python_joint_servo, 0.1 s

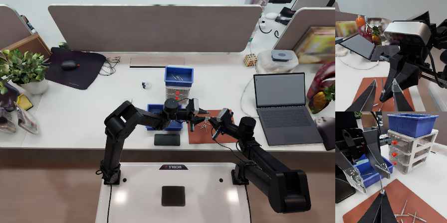R joints 4 55 9 27 -45 -14, 257 -164 133, 61 75 -25, 77 -63 -1, 2. L joints -48 114 55 57 43 3, 256 -146 168, -1 -100 -2, -100 1 2, 21. Camera -155 44 937, 49 0 -87, 0 -100 0
right.servo_j([0.078, 0.963, 0.160, 0.469, -0.783, -0.251])
right.gripper.move(0.002)
left.servo_j([-0.839, 1.996, 0.961, 0.988, 0.743, 0.059])
left.gripper.move(0.021)

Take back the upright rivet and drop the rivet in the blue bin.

right.servo_j([0.100, 0.952, 0.196, 0.419, -0.750, -0.248])
right.gripper.move(0.000)
left.servo_j([-0.730, 1.883, 0.797, 1.036, 0.844, 0.070])
left.gripper.move(0.022)
